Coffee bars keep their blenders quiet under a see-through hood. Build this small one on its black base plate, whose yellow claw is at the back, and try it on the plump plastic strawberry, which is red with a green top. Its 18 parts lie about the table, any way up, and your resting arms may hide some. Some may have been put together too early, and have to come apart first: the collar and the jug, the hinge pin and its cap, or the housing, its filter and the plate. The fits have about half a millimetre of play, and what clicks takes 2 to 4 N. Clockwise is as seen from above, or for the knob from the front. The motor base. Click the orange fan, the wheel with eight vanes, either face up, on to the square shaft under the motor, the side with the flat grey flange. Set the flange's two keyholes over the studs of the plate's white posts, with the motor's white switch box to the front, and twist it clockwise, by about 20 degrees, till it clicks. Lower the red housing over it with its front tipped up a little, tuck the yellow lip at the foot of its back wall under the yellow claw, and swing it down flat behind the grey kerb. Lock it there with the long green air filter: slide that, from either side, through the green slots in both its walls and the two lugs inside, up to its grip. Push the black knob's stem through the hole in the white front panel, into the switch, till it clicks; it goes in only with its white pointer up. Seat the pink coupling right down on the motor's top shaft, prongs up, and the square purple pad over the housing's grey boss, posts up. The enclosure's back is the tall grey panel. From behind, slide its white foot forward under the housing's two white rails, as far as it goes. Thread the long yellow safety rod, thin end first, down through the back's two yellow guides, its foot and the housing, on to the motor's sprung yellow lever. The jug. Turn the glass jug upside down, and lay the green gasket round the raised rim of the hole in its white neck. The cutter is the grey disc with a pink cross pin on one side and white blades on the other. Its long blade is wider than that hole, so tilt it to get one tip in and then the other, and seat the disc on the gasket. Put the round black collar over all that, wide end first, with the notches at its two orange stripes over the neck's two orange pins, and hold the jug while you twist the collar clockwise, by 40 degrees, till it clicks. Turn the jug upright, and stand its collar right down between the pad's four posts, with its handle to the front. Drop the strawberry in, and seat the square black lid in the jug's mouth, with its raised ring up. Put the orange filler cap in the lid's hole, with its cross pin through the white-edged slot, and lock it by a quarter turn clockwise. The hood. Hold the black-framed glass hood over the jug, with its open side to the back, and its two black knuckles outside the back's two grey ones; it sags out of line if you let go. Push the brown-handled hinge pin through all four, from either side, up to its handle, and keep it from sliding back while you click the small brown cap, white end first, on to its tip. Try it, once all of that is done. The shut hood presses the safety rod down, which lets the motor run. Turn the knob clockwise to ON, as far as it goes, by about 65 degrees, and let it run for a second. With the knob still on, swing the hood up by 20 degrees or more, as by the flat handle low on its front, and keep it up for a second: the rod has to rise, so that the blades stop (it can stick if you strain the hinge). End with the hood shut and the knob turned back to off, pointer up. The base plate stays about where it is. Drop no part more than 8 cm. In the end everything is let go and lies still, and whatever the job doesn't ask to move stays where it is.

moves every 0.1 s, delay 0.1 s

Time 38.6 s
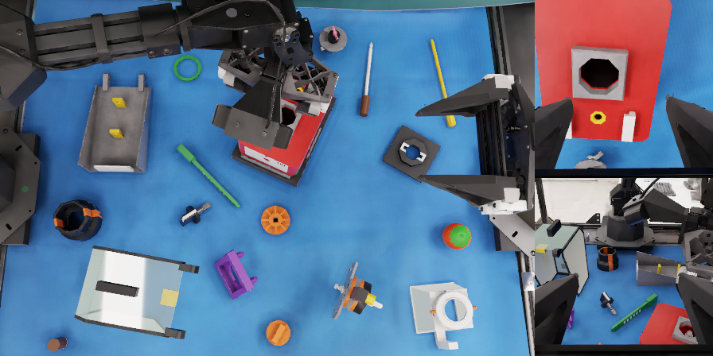C577 R544626287400500501501498600068 L507662315501600500405501532063

L511495499502506499500
L511495498502506499500
L509495498501505498500
L506494498501503498500
L504492499
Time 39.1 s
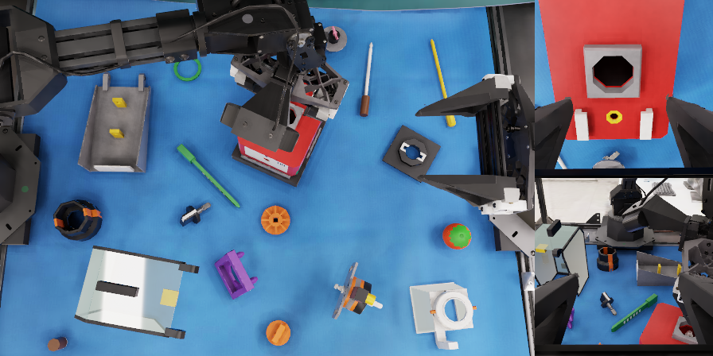C577 R544626287400500501501498600068 L510663315500600501408500538063

L503491499
L503492499
L503492499
L502494498
L501495498
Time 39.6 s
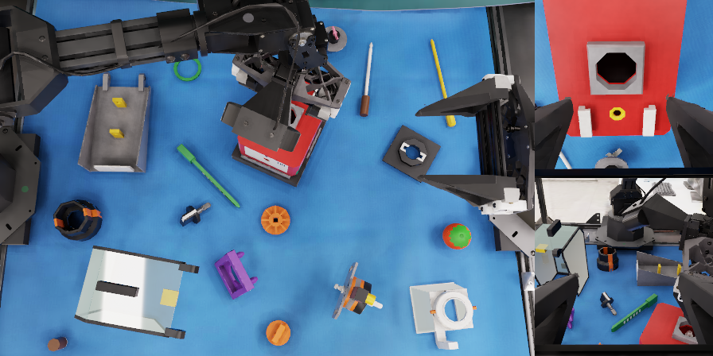C577 R544626287400500501501498600068 L510662315501600501408500539063

L501496499
L500497500
L500496501
L500498501
L500498501
L500498501
L500498501
L500498501
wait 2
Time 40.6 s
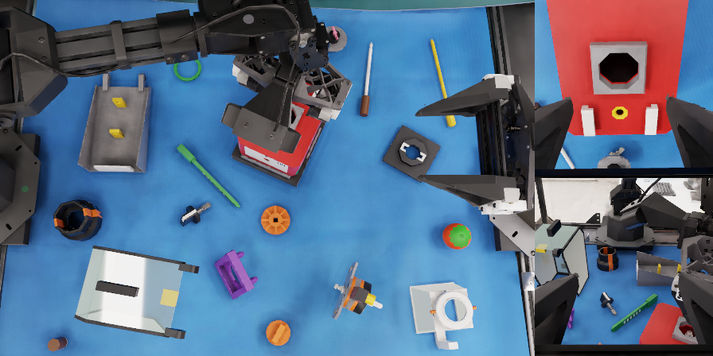C577 R544626287400500501501498600068 L511662315501600501408501539063

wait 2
L500510500
L500519500
L498524499
L498518499
L497517499
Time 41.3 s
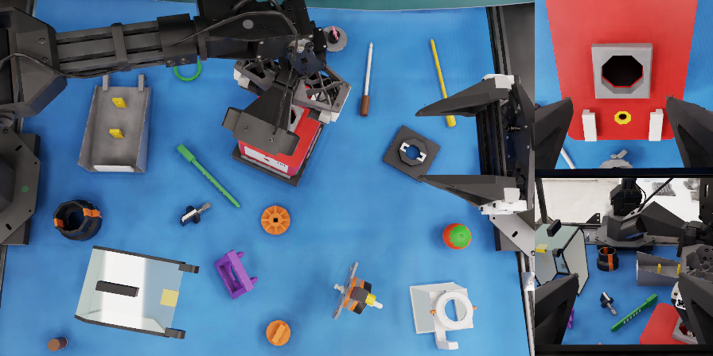C577 R544626287400500501501498600068 L511665315503600502408503539063

L497518498
L497519499
L497519499
L497516498
L497517498
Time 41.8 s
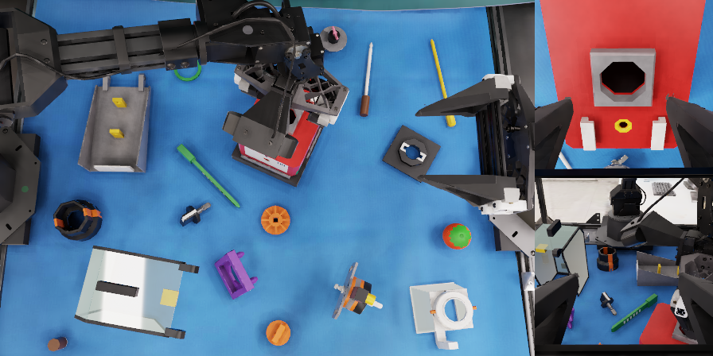C577 R544626287400500501501498600068 L512668315504600502408503539063

L496519498
L496521498
L496520498
L496518498500500503500
L496516498500500503500
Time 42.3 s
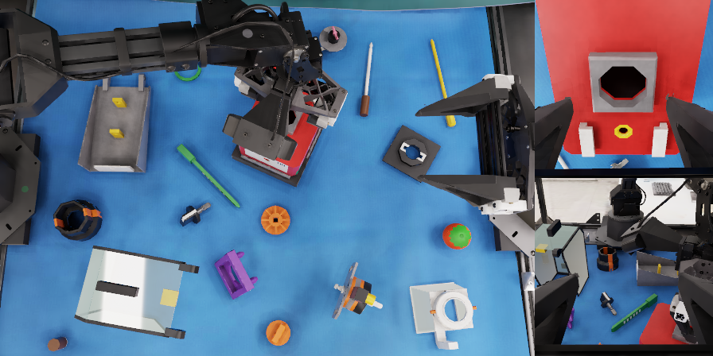C577 R544626287400500501501498600068 L512671316505600502408504539063

L496514498500500503500
L497513497499500503500
L497512497499500503500
L496512497499500503500
L497510497499500503460
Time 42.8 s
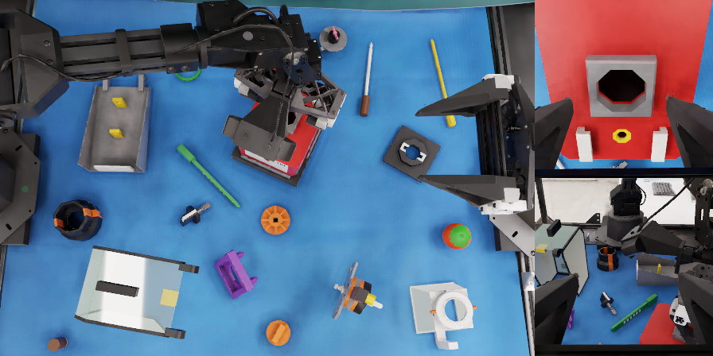C577 R544626287400500501501498600068 L511672316504600502408503539063

L498507497500500502460
L499504498500500501460
L499503499500500501460
L499503499500500501460
L499503499500500501460
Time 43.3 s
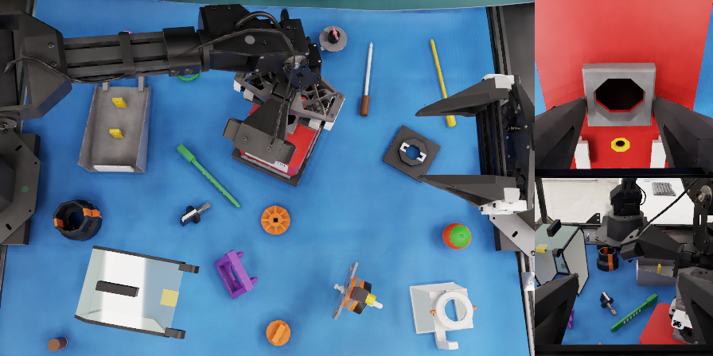C577 R544626287400500501501498600068 L511674315503600502408502539046

L499503499
L499503499
L500502499
L500502499
L499503499
L499503499
L499503499
L500502499
L500501500499500501490
L500500501498500502490
L500499502497500502490
L501497503496500502490
L501496504496499501490
L501495504496499501490
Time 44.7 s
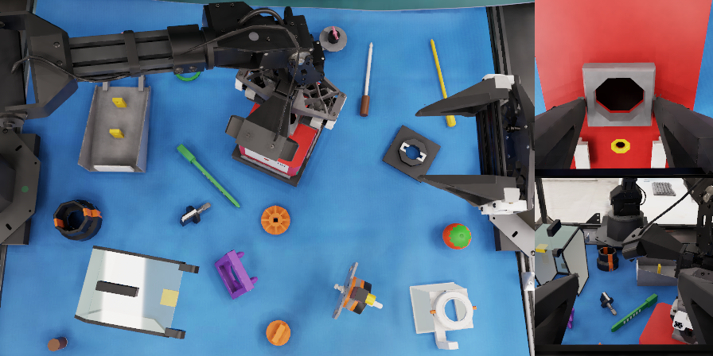C577 R544626287400500501501498600068 L511673315501600499408501539046

L501493506496499501490
L502493505496500501490
L501493504
L501493502
L500493501
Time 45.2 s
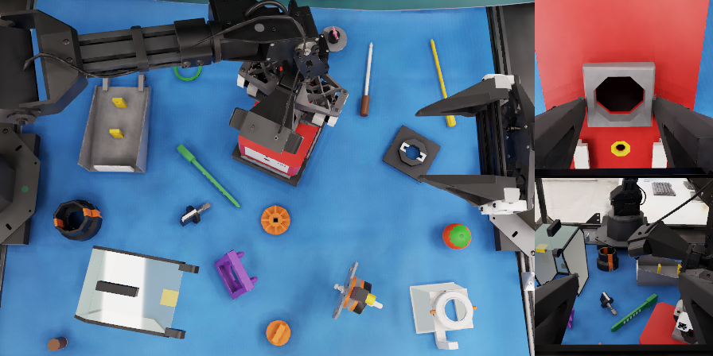C577 R544626287400500501501498600068 L511673315498600495408500539046

L499492500
L498492499
L498493497
L498492498
L499492497
L499492497
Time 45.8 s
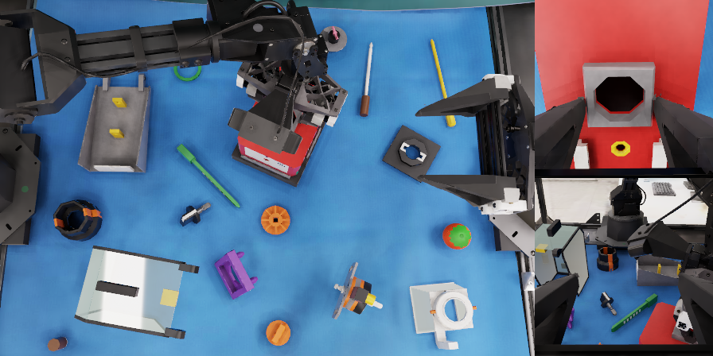C577 R544626287400500501501498600068 L511673315499600495408501539046

L499491497
L499491497
L499492497
L499492497
L499492497
L500491499
L500491501
L501490502
L501489503
L501488504
L502488505
L502488505
L501488504
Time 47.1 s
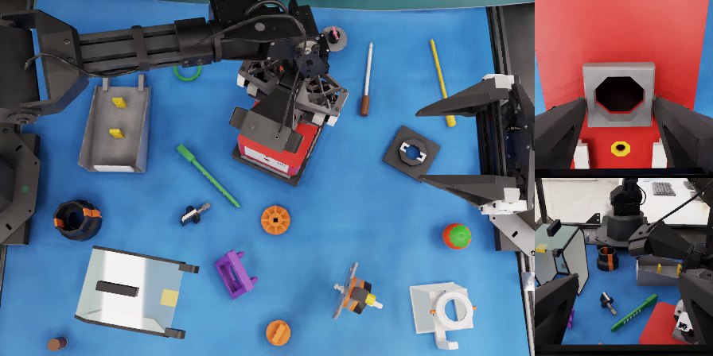C577 R544626287400500501501498600068 L511673315498600494408500539046

L502488505
L501488505
L502488505
L500500500500500500490
L500500500
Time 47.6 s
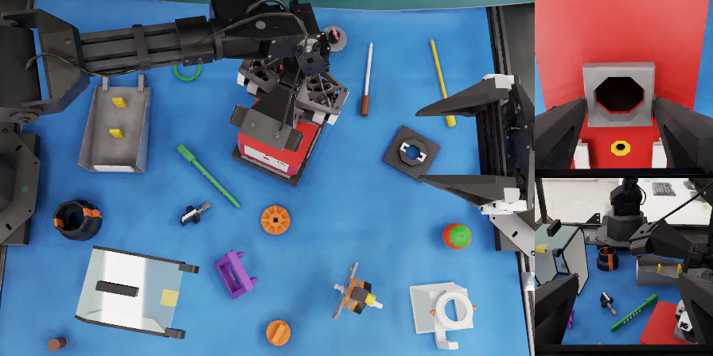C577 R544626287400500501501498600068 L511673316497600494408500539046

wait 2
L501499502498500500490
L501497502497500501490
L501496502495500501490
L502495503494500501490
L502496502495500501490
